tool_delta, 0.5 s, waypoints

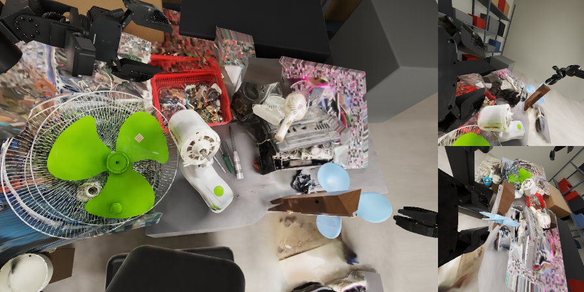R 643 627 76, -56 73 38, 82 43 38, 44. L -31 444 392, 89 41 21, -27 84 -48, 81. Camera 945, 17 92 37, 98 -18 0

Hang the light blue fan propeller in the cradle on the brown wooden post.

R500502472498499499516 L500500500500500500501
